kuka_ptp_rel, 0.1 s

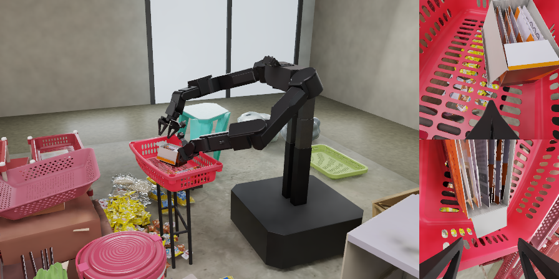R joints -70 33 74 -69 12 58 11, 605 -200 120, 47 18 -86, 74 45 50, 69. L joints 59 -19 -77 55 56 -28 -25, 574 6 57, 32 -67 -67, -91 -42 0, 0. Camera 1013 1695 797, -31 -89 -34, -94 33 0

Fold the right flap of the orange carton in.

R: PTP_REL {A1 -0.34, A2 0.36, A3 2.02, A4 -1.17, A5 2.72, A6 -1.27, A7 -1.68}
R: GRIP(69.7)
